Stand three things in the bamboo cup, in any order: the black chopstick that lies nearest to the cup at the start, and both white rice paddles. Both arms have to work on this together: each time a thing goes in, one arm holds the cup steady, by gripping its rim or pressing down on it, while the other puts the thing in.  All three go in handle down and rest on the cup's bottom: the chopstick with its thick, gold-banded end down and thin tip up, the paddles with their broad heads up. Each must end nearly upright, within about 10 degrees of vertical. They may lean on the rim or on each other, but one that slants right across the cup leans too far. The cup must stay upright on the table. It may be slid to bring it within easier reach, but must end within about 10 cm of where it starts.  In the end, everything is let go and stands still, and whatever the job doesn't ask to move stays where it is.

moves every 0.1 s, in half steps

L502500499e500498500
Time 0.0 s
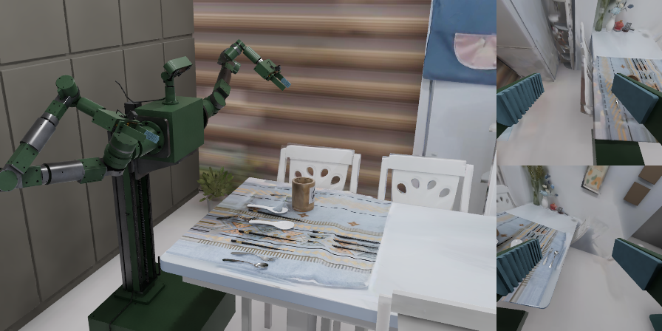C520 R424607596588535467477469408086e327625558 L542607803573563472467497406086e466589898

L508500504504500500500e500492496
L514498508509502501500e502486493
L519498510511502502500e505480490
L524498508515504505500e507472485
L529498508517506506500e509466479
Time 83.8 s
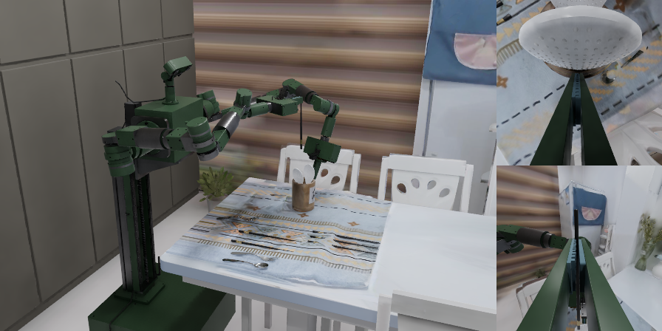C520 R549601707579496561561499421003e466610582 L564684711473594478439501579000e546605799

hold
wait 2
R504510499e502508499
R512536493501502502497e506526500
R519570489501504502497e508546499
R523600487498506501497e510562498
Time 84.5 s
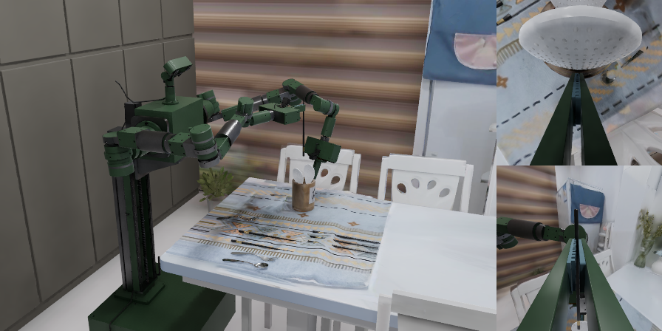C520 R551608705580496560560500420003e467615582 L564684711473594478439501579000e546605799

R519622489e510576498
R510634492497502499497e506586498
R497636499e503590501
R485632506e499590503
R476616511500496500497e495582504
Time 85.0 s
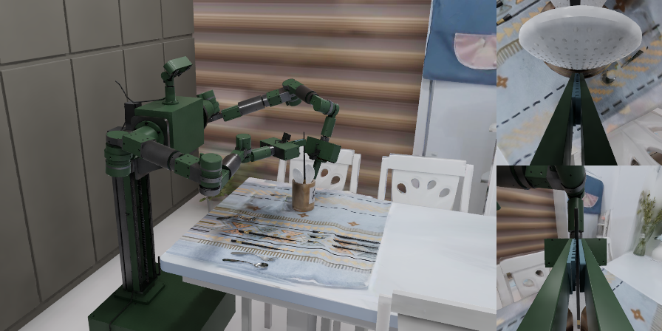C520 R552645703581497558558498419003e468639582 L564684711473594478439501579000e546605799

R473600514e493570503
R474574512500496500497e493554503
R482542509e494532500
R493518503e498512501
hold
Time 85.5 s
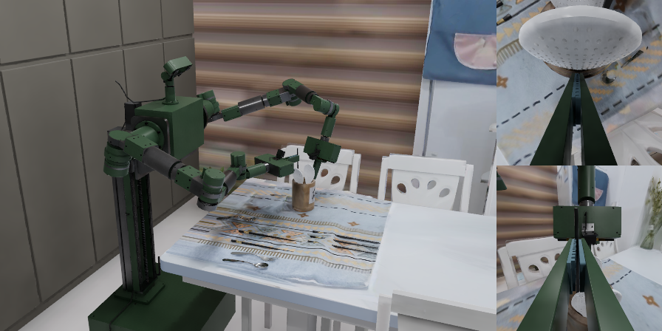C520 R547660706580497560560498420003e467650582 L564684711473594478439501579000e546605799

hold
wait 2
R499504498
R497506499
R497508499
R497508499
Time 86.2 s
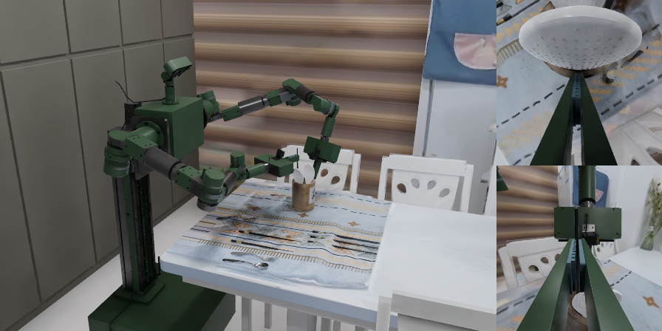C520 R547660706580496561560498420003e466650582 L564684711473594478439501579000e546605799

R497506499
R497506497
R497506497
R497506499502500499497
R499506498
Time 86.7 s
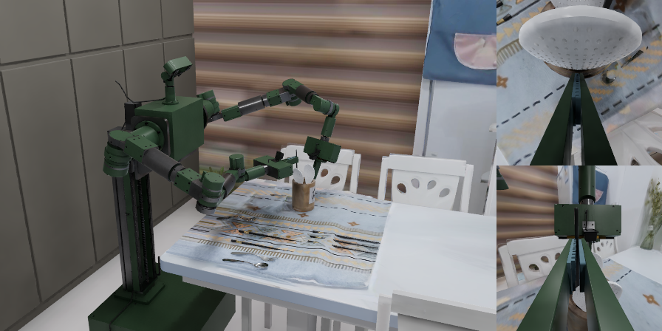C520 R546662705580496560560498420003e466653582 L564684711473594478439501579000e546605799

R497506499
R497506499
R497506499
R497506499
R497504499
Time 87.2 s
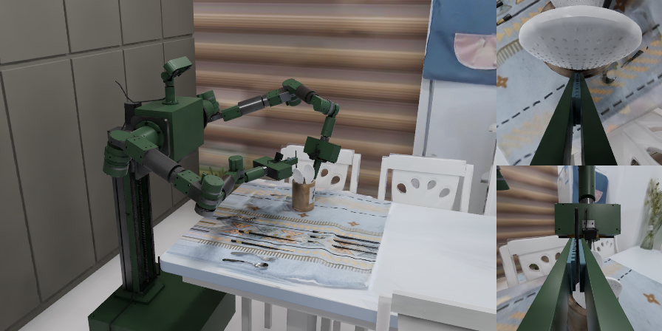C520 R546662705580495560560498420003e465654581 L564684711473594478439501579000e546605799

R499506498
R499506498
hold
hold
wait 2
R500494500
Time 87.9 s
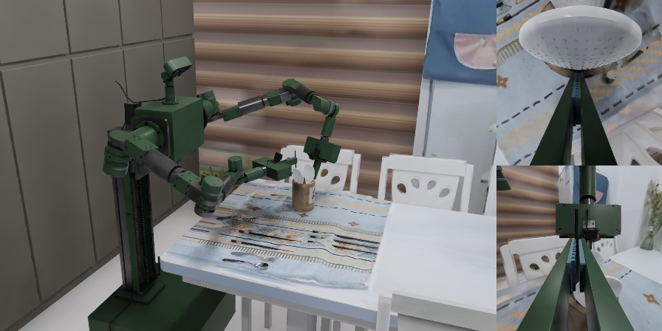C520 R545662705579495561561498420003e465655581 L564684711473594478439501579000e546605799

R500484500
R497490499
R497500499
R497504499
R497504499499500498497
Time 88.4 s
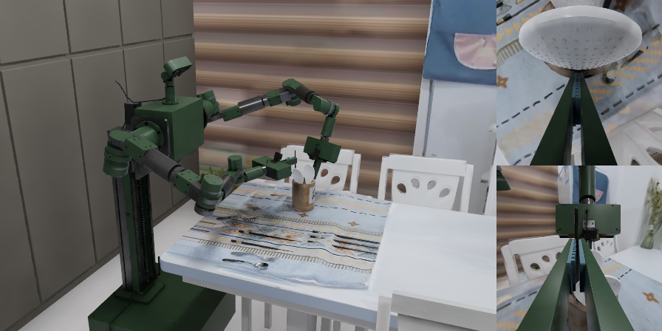C520 R545662705579495561561498420003e465654581 L564684711473594478439501579000e546605799

R499504498
R499506498
R497506499
R497504497
R497504497
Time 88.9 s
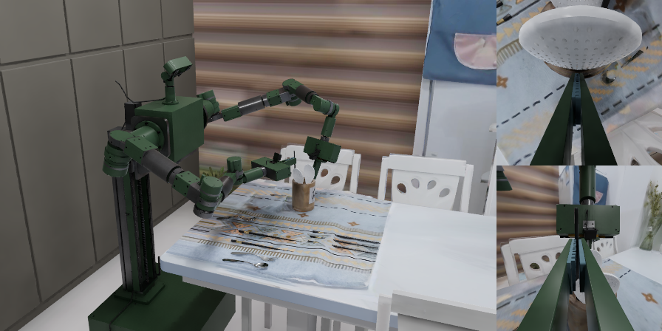C520 R544662704579494561561497420003e464655580 L564684711473594478439501579000e546605799

R497504499
hold
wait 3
R500502500500500500531
R500502500500500500531
R500502500500500500519
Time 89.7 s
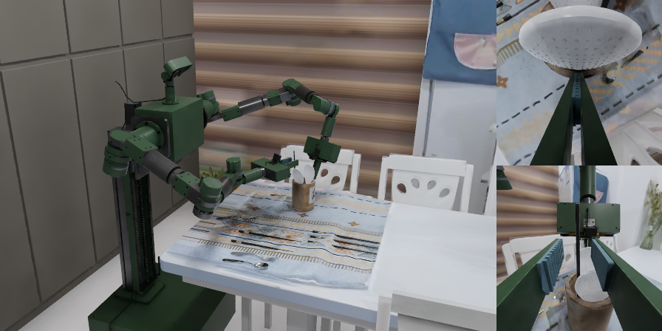C520 R544663704579495561561498421033e464655580 L564684711473594478439501579000e546605799

hold
hold
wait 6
R492492495 L503496503
R485486489 L506492504
R482484487 L506490504
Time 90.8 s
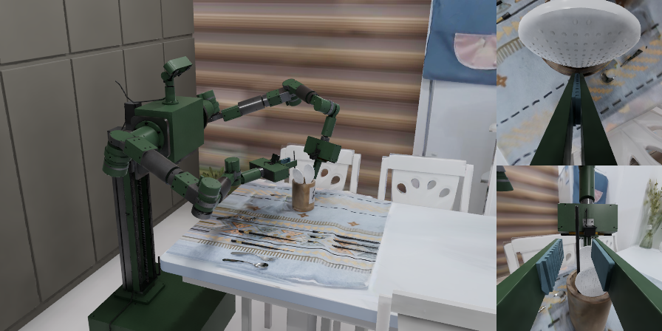C520 R542662703579495561561498420034e463655578 L564684712473594479439500579000e546605799

R484484485 L506488504
R482484485 L506486504
R482484485 L504486505
R490490491 L503492503
R475478477 L521474516500500500514
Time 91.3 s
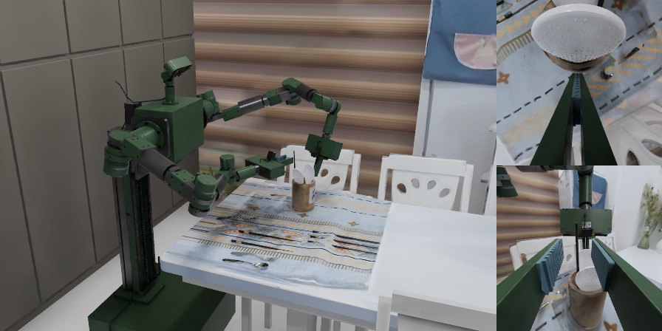C520 R538659700579495561561499420034e461651575 L565682713474594479439500579000e545605800

R452460462 L539450530500500500511
R447452456 L547442536500500500533
R447450456 L547444536500500500528
R473472474 L526468518500498500513
R495494493 L506492504
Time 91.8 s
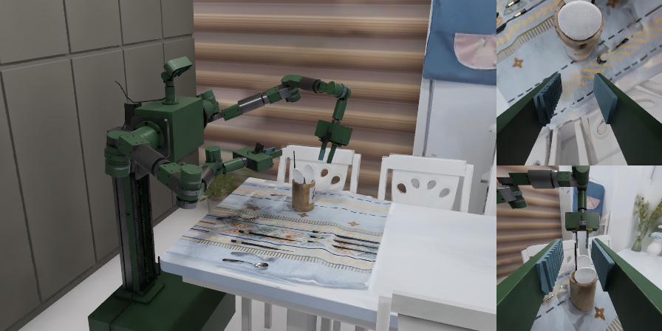C520 R526647690580495560560498420034e453640564 L576669721474594479438501579040e544601800

hold
hold
hold
hold
hold
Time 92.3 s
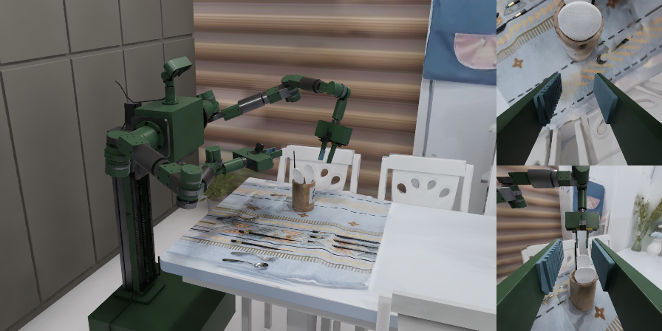C520 R526648690580495560560498420034e453640564 L576669721474594479438501579040e544601800

hold
hold
hold
hold
hold
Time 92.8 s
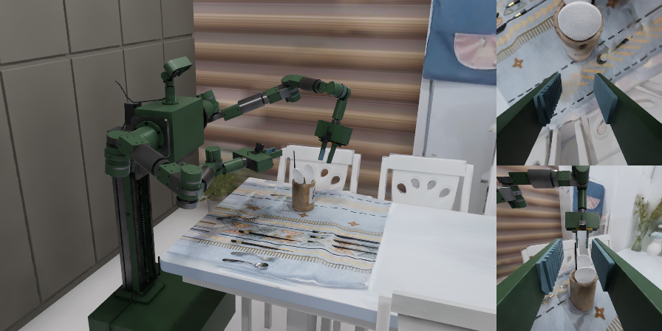C520 R526648690580495560560498420034e453640564 L576669721474594479438501579040e544601800

hold
hold
hold
hold
hold
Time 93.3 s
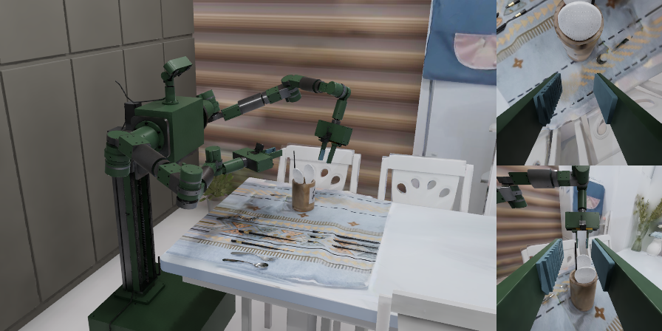C520 R526648690580495560560498420034e453640564 L576669721474594479438501579040e544601800

done
